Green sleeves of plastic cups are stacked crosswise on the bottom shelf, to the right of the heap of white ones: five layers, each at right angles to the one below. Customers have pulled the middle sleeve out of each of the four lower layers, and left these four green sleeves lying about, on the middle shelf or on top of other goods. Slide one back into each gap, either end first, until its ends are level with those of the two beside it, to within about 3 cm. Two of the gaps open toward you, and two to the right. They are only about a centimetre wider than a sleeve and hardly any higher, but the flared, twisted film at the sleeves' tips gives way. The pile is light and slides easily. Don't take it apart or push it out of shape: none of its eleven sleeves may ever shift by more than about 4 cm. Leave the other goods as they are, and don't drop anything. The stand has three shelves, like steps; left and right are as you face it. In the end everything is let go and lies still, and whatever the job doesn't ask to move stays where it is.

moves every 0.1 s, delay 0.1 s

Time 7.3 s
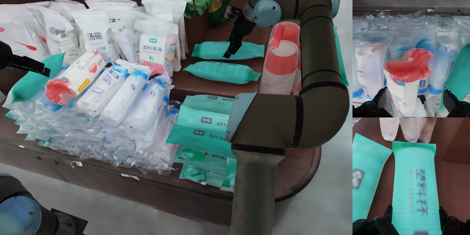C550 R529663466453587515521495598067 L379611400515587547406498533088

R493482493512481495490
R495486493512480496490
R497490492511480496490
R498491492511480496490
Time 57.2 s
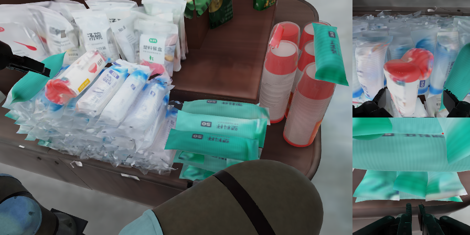C550 R498709335525575562593499463019 L379611400515587547406498533088

R481455452501500501540
R481456452501500500540
R488471470500501500539
R494487488500501500527
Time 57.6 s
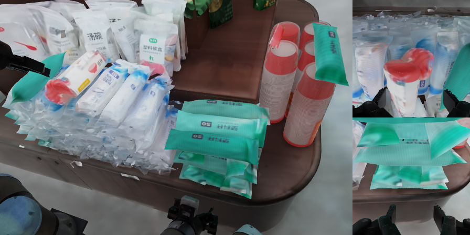C550 R492694317525574562593500463067 L379611400515587547406498533088

R499499501500500500515
hold
hold
hold
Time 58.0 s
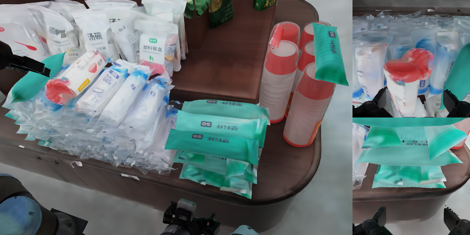C550 R491692316525574562593500463088 L379611400515587547406498533088

hold
R511490504
R521481507
R534469511501499500500
R538465512501498500500
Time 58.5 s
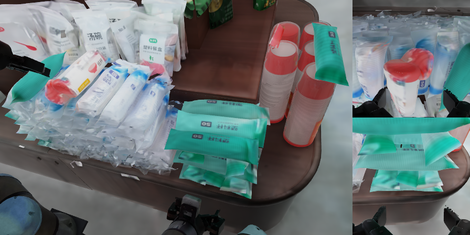C550 R496688318525574562593500463088 L379611400515587547406498533088

R542462513501497500500
R542462513
R542462513500498500500
R542462514501498500500
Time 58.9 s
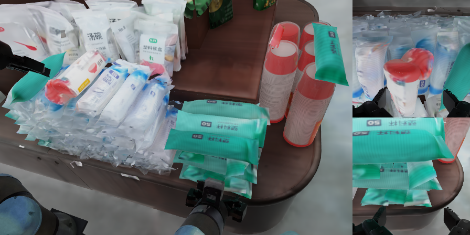C550 R510674322523574563594500466088 L379611400515587547406498533088

R541461514
R541461514501498500500
R537465512
R533469511501498500500
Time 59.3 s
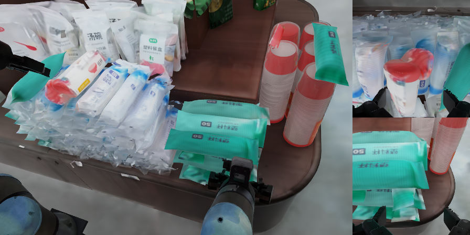C550 R525661327521573565595501468088 L379611400515587547406498533088

R518483506
R508491503
hold
hold
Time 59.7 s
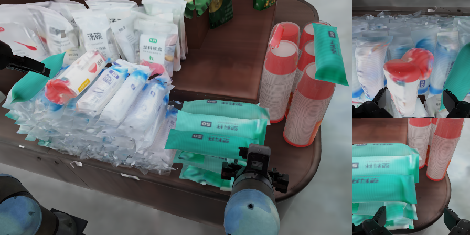C550 R531655329520573565595501469088 L379611400515587547406498533088

hold
R505494507
R517479528499499500500
R537460557
R563445582499498500500
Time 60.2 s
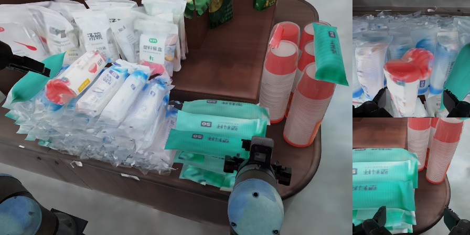C550 R535650335520573565595501470088 L379611400515587547406498533088

R589440593
R611442591501498499500
R577466556
R579473544502498499500
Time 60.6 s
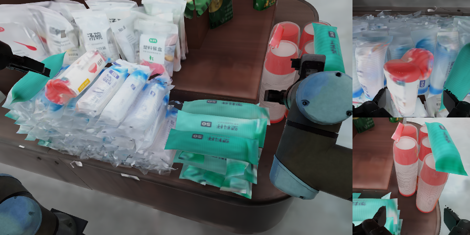C550 R566630366519573566596501471088 L379611400515587547406498533088

R575478534502498499500
R580477534
R536492513
R509498503
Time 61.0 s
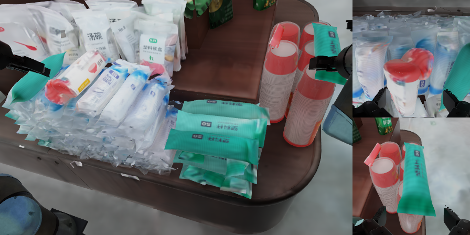C550 R591622379519571568596500473088 L379611400515587547406498533088

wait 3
R501504504
R502508509
R504510513
R504510513
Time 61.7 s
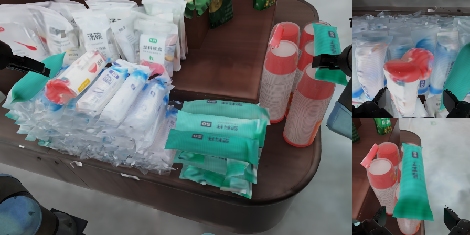C550 R593623381519571568596500473088 L379611400515587547406498533088

R504509513
R504510513
R504509513
R503507510
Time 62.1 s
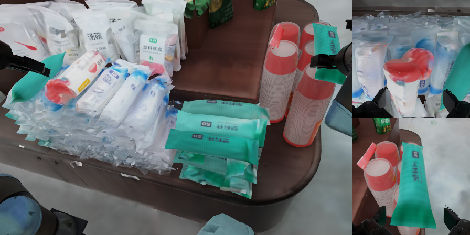C550 R594627385519571568596500473088 L379611400515587547406498533088

R503508509
R503510509
R504512511
R503512511
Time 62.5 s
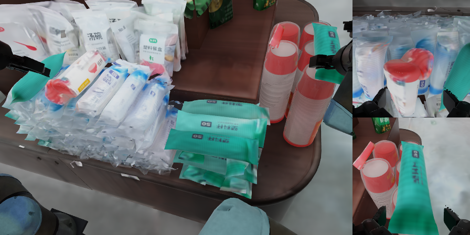C550 R596630389519571568596500473088 L379611400515587547406498533088

R503512512
R502508509
R503508509
R503509509
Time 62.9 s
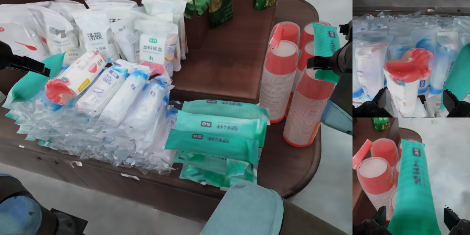C550 R596634392519571568596500473088 L379611400515587547406498533088

R503512511
R503512511
R504512511
R503509509
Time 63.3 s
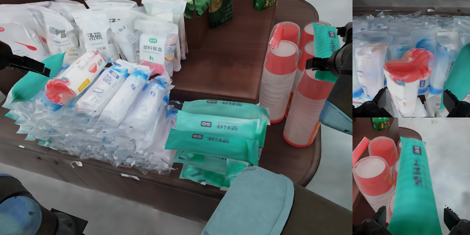C550 R598638396519571568596500473088 L379611400515587547406498533088

R502506507
R501504505
R501503503501500500460
R501501502501500500460
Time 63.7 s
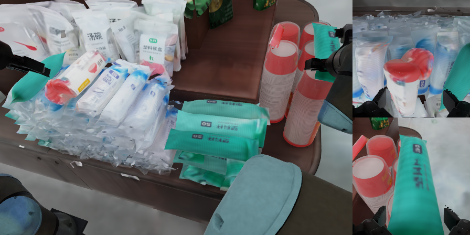C550 R598641398519571568596500473088 L379611400515587547406498533088

R500500500501500500460
R500500500500501500460
R500501500500501500460
R500501500500500500460
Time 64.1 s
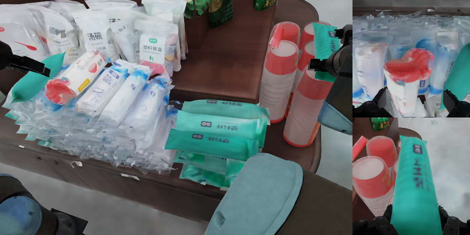C550 R598641399519571568596500473068 L379611400515587547406498533088

R500500500500500500460
hold
hold
hold
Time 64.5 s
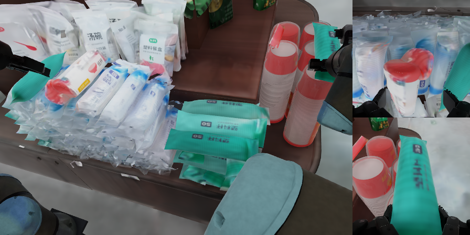C550 R598641399519571568596500473067 L379611400515587547406498533088

hold
R500481500
R500462499500499500490
R502455495501490499490
R503464490501482499490
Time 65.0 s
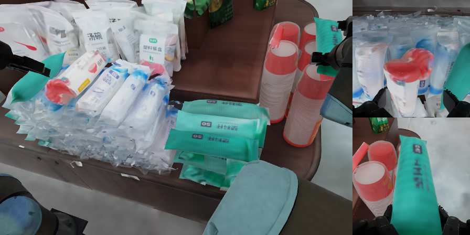C550 R598634398518571568597500474067 L379611400515587547406498533088

R505477487502476499490
R504482487502477499490
R504487487502477499490
R504487487502477499490
